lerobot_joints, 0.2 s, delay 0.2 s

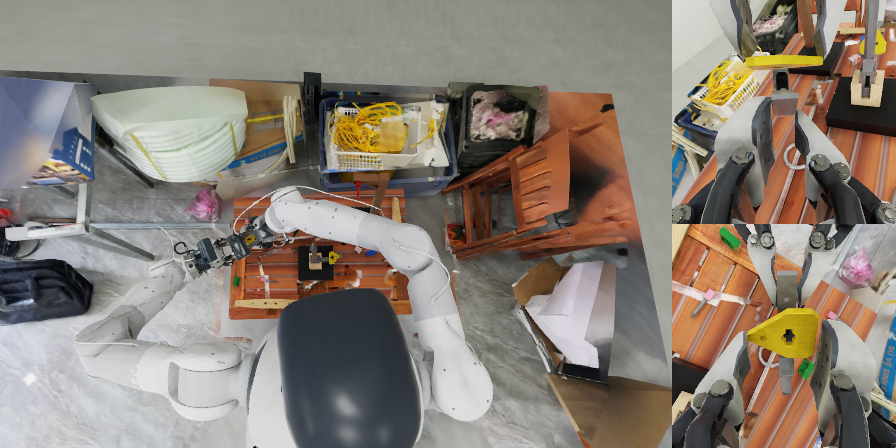R joints -2 -102 -19 -59 -24 -42 25, 361 264 235, -13 58 -81, 83 51 24, 43. L joints 75 -22 -25 -75 68 -20 67, 355 297 199, 47 -88 -2, -87 -45 -22, 13. Camera 73 3 1325, 30 1 -95, 4 -100 0
{"right_j1.pos": -2.2, "right_j2.pos": -102.5, "right_j3.pos": -19.5, "right_j4.pos": -59.3, "right_j5.pos": -23.7, "right_j6.pos": -42.2, "right_j7.pos": 25.1, "right_grip.pos": 34, "left_j1.pos": 74.7, "left_j2.pos": -22.4, "left_j3.pos": -25.4, "left_j4.pos": -75.0, "left_j5.pos": 68.4, "left_j6.pos": -20.0, "left_j7.pos": 67.0, "left_grip.pos": 10}

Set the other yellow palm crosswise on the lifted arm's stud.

{"right_j1.pos": -3.4, "right_j2.pos": -103.6, "right_j3.pos": -19.9, "right_j4.pos": -57.8, "right_j5.pos": -24.5, "right_j6.pos": -42.1, "right_j7.pos": 24.5, "right_grip.pos": 23, "left_j1.pos": 74.6, "left_j2.pos": -22.5, "left_j3.pos": -25.4, "left_j4.pos": -74.8, "left_j5.pos": 68.5, "left_j6.pos": -20.1, "left_j7.pos": 67.1, "left_grip.pos": 0}
